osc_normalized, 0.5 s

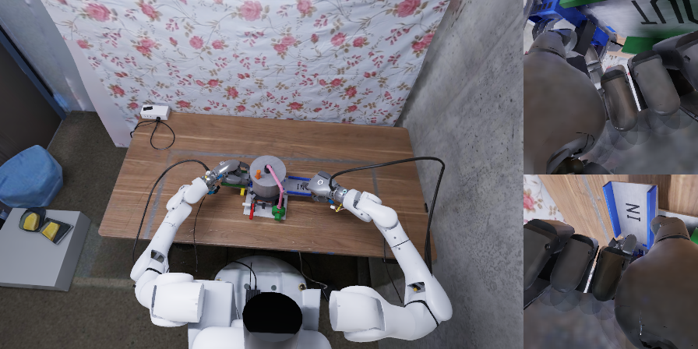R 485 -176 169, 36 -7 -93, -75 -61 -24, 25, tips -58 -146 228, -56 -179 230, -21 -142 134, -1 -145 130, 17 -145 120. L 567 77 123, -7 -71 -70, 99 -11 1, 10, tips -71 157 212, -72 177 214, -35 150 115, -15 151 116, 7 157 113. Camera -93 26 1264, 51 0 -86, 5 -100 2

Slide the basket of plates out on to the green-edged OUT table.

[0.000, 0.000, 0.000, 0.000, 0.000, 0.000, 0.41, 0.000, 0.000, 0.000, 0.000, 0.000, 0.000, 0.000, 0.000, 0.000, 0.000, 0.000, 0.000, 0.000, 0.000, 0.000, 0.003, 0.055, 0.000, 0.000, 0.000, 0.000, 1.00, 0.000, 0.000, 0.000, 0.000, 0.000, 0.000, 0.000, 0.000, 0.000, 0.000, 0.000, 0.000, 0.000, 0.000, 0.000]
